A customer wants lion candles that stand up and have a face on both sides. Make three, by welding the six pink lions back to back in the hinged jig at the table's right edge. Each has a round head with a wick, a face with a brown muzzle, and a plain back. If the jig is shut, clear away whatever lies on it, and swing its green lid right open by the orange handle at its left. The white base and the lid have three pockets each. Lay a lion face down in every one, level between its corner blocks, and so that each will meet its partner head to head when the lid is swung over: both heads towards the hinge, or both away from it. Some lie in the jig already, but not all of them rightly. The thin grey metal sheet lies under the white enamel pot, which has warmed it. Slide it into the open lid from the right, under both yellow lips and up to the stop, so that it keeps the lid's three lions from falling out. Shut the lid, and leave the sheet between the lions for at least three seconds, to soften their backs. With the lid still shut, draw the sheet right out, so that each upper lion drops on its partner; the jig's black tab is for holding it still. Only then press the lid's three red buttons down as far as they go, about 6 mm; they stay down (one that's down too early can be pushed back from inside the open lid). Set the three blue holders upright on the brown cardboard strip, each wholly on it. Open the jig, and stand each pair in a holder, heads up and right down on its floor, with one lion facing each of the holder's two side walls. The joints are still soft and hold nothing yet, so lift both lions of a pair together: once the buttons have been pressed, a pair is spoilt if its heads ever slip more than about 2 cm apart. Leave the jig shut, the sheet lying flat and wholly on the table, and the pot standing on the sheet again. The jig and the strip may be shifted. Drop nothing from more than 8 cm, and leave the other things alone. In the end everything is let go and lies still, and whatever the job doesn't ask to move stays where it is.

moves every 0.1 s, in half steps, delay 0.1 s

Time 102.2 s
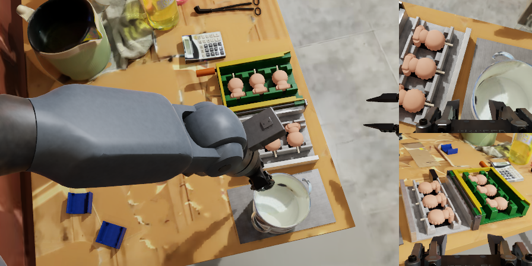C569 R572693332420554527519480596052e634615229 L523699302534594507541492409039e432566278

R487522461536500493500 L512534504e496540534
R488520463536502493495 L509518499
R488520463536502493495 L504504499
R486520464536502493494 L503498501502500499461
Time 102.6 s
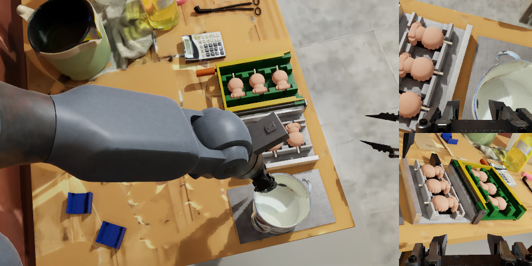C569 R572698326424550543518453586049e636621212 L524703302534594507541492409038e432571282

R488524463535502492500 L501500502502500499461e484514508
R488524463535502492495 L502500499500500500474e482516509
R488524463534502494500 L499502496497500499493
R489526462534502494500
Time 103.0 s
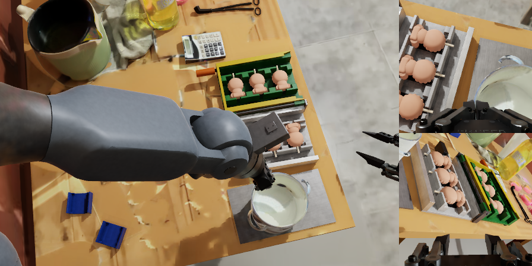C569 R571703320428543555515432572044e636625201 L524703303534594508541493409003e430572283

R492528462533502493500
R492526462533502493495 L499482496
R494526466535504492495 L499462496
R496526464535504492495 L482452502496496498498
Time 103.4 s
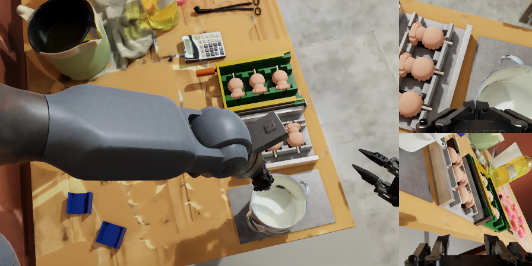C569 R570709313433529568510413548040e635626197 L524700302534594507541492409003e428572281

R494526466535502492500 L461458502492494498498
R497526473528502491500 L439478501487490499498
R499522477522500493500e505508533 L433490500484490498498e465476465
R497518478520500494500e491554461 L428496499483490496498e478468462
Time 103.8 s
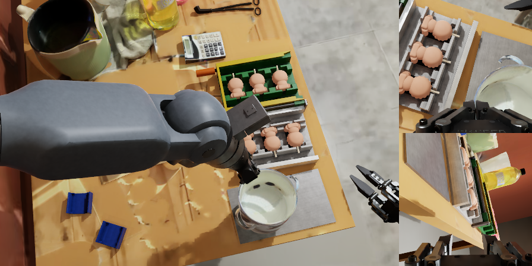C569 R569714306434518573505404528038e636627201 L513695302535594499546482413003e419568276

R503508493517504496500 L451494506492492498498
R502506496517504496495 L448494505490492499498
R501510490521502496495 L438492497484492498498e487480473
R501518483521504496500 L428494506484488498498e494472468
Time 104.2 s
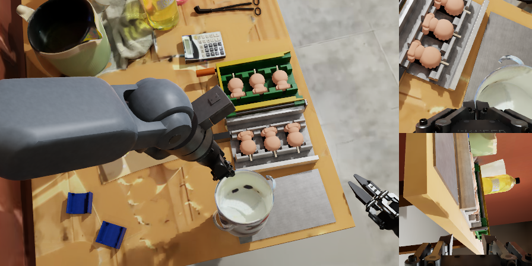C569 R568716303436510576502401514034e634637193 L500695301536593491551473418003e415565271

R503512491517504496500 L450494511492492498498
R503506493512502497500 L448494508490492499498
R503506493512502497500 L439492501484492498498e504480481
R502508492512502497500 L429492508484490498498e515474479
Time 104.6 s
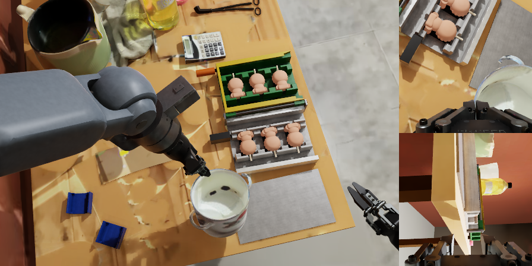C569 R569718301437503578499400503033e630645187 L488694301538591484555464425003e412563267

R501508494509502499500 L448494512493492500498
L449496509490490499498
L440494499483490496498e514490496
L434496505483488496498e529486500
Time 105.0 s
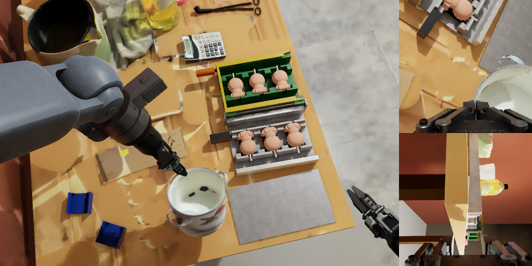C569 R569719300438501578499400500033e629648186 L478693301540589478558457431003e413561265

L432494506481486500498
L431494504477484498498
L442500502489492498498e519498507
L455502501503500501498e537482498
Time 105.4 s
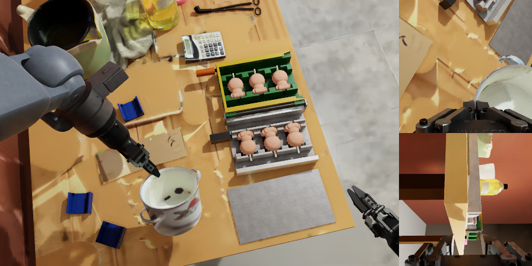C569 R569719300438500578499400500033e629649186 L463693301544585469563447443003e414560265

L470498494518510502498
L476500489530516502498
L495502482533518503498e494464447
L508504476533518503498e497466447
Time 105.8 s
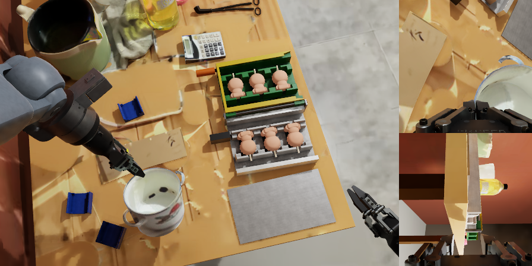C569 R569719300438500578499400500033e629649186 L457694300539591482558461428003e416555259

L518504472533520503498
L523506473533520503498
L522508476530520502498
L521508477530520502498
